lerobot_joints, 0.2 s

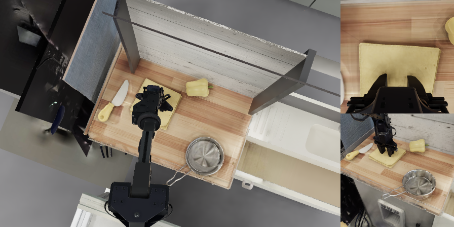R joints 17 31 8 1 44 18, 364 114 18, 9 2 -100, -2 -100 -3, 31. Camera 231 23 1005, 12 4 -99, 35 -94 0
{"j1.pos": 17.3, "j2.pos": 30.9, "j3.pos": 7.9, "j4.pos": 1.0, "j5.pos": 44.2, "j6.pos": 18.0, "grip.pos": 55}

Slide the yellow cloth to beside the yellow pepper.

{"j1.pos": 11.8, "j2.pos": 29.8, "j3.pos": 11.4, "j4.pos": 2.0, "j5.pos": 44.0, "j6.pos": 13.1, "grip.pos": 53}
